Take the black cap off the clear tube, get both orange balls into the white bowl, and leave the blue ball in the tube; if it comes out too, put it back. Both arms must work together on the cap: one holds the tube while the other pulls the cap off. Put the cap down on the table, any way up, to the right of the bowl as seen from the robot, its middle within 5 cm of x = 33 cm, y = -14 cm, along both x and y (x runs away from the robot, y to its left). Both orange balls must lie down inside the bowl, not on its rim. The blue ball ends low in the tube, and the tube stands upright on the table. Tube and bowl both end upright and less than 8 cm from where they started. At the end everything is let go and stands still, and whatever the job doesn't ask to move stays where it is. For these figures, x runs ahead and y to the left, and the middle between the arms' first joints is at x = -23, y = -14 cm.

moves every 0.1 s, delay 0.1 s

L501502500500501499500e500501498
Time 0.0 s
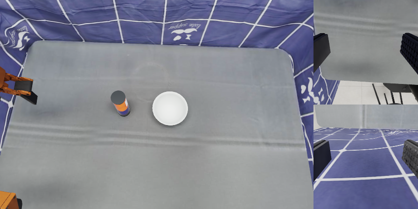C571 R618569276500600502500498600073e615434217 L425620290499600499600501503073e421594238

L505509502501505498500e498504494
L511518504502509495500e497509488
L517525503503512493500e496513482
L523530503505515491500e495517476
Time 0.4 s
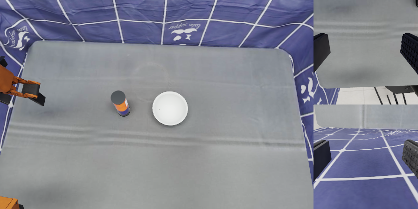C571 R618569276500600502500498600073e615434217 L430627291507600502599493490073e420597233

L528534502507517488500e495520470
L531536500509518487500e495521465
L534535498510518486500e494521461
L537532496512518485500e493519459
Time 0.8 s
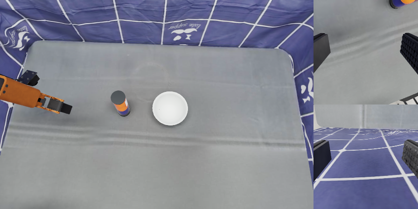C571 R618569276500600502500498600073e615434217 L442640293525596511591480465073e419604221

L537528494514517485500e493518455
L535523492515515485500e493516452
L531517492517512486500e493513451
L526513491517509488500e493511450
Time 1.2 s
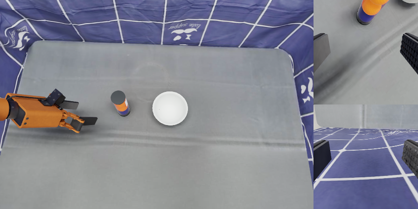C571 R618569276500600502500498600073e615434217 L459650291552581526571475435073e417612199

L521509491517507489500e493507452
L515504492518505491500e494504453
L508501492517502493500e494502455
L503500493514500494500e494499459
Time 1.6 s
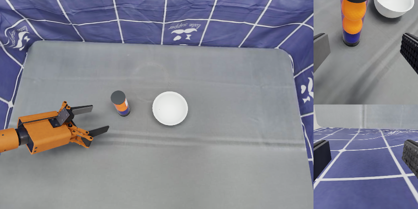C571 R618569276500600502500498600073e615434217 L465651289564564542563487423073e415615179

L499500494513499495500e495498464
L497499494511498497500e496497468
L496499495508497498500e496497475
L496500496506498499500e496497482
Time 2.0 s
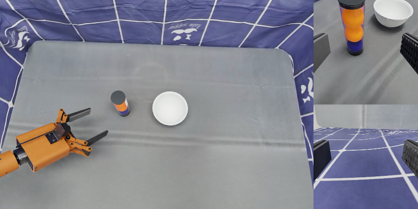C571 R618569276500600502500498600073e615434217 L464650287566552555565499424073e414614166

L498501497e497498490
L500502498e498499497
L501502499
L501501499
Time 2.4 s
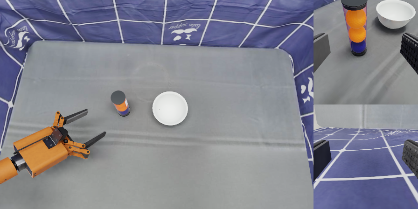C571 R618569276500600502500498600073e615434217 L463650286565550557566500425073e415614162

hold
L502502499
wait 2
L504503505502499499500e504501500
L514509518504496495500e515504503
L523517531506491492500e526506507
L528523537507488492500e534506509
L529527534506488494500e536505510
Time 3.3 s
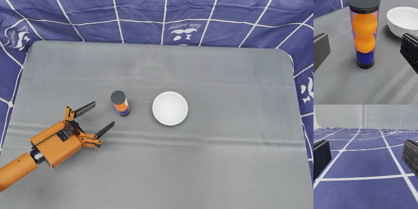C571 R618569276500600502500498600073e615434217 L470657298561539568574501433073e422615164

L525525527504489496500e531504510
L515517516502493498500e520502506
L506506505500497499500e507500502
L502500501
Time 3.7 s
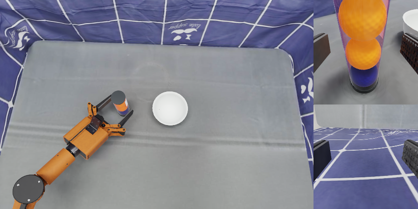C571 R618569276500600502500498600073e615434217 L478664306555534576581500441073e431616167

hold
hold
hold
L500500500500500500460
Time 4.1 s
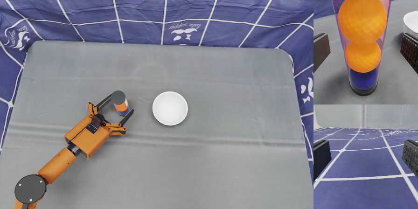C571 R618569276500600502500498600073e615434217 L478664306555534576581500441073e432616167

L500500500500500500460
L500501500500500500460
L500500500500500500478
L500500500500500500481
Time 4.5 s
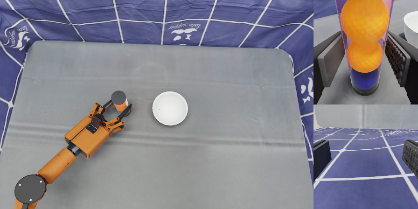C571 R618569276500600502500498600073e615434217 L478664306555534576581500441041e432616167

L500500500500500500481
L500500500500500500481
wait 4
R497503503e500501503
R487511512501498501500e498506513
R474522522502495503500e496512525
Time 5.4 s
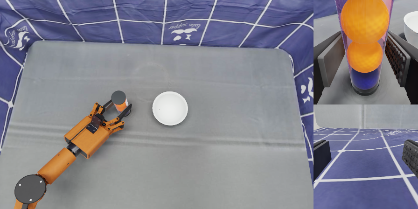C571 R616570278499600502500498600073e615436219 L478664306555534576581500441041e432616167

R459534530503494506500e495520536
R444544535504493508500e494528545
R429553535504492510500e493537551
R415559532504493514500e491547555
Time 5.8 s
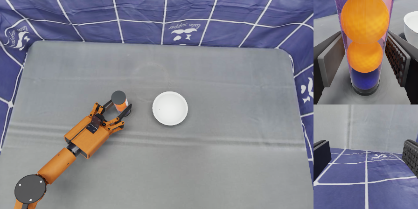C571 R591589294486599508489490599073e612449238 L478664306555534576581500441041e432616167

R402562525503495517500e490556555
R392563517503497520500e489565554
R387560510502500522500e488573548
R386554502501504524500e488580542
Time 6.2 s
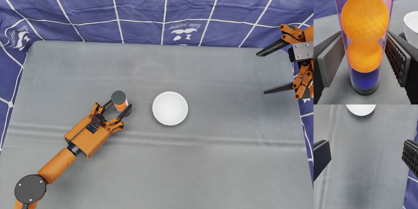C571 R545615303457590512490482598073e607475259 L478664306555534576581500441041e432616167

R391545498500507525500e488583533
R400538496499510524500e488584524
R412531496498514523500e487582514
R426526495497516521500e488579506
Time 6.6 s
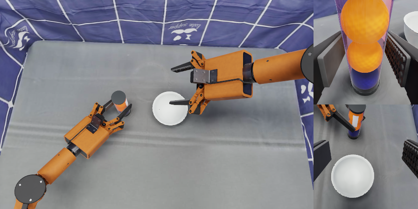C571 R506630302433571520508481598073e603505270 L478664306555534576581500441041e432616167

R443523498495517518500e489572499
R457521500495517515500e491565494
R470519501495516512500e492555491
R481517500495514509500e493543490
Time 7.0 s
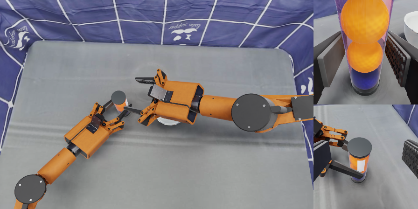C571 R481640302423553536539495592073e598536270 L478664306555534576581500441041e432616167

R489513500497510505500e495531491
R495508500498506503500e497518495
R498504499499502501500e499507498
hold
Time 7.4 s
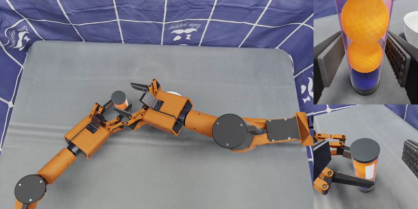C571 R478644302425550542548499588073e596547267 L478664306555534576581500441041e432616167

hold
hold
hold
R496503502500500500495
R493507504500500500495
